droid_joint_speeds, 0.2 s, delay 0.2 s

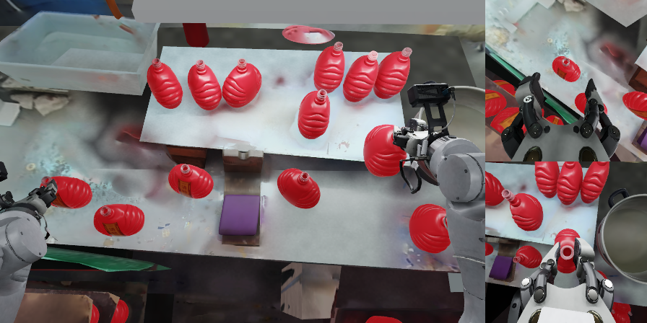R joints -44 -54 76 -95 -53 11 75, 600 -327 303, 74 6 -67, 7 -100 0, 24. L joints 87 -35 -97 -109 41 43 -56, 462 527 237, 63 39 -67, 53 -85 0, 79. Camera 245 39 923, 40 0 -92, 1 -100 0

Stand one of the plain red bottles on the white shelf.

[0.38, -0.46, -0.33, 0.61, -0.47, 0.49, -0.14, 1.00, 0.00, 0.00, 0.00, 0.00, 0.00, 0.00, 0.00, 0.33]
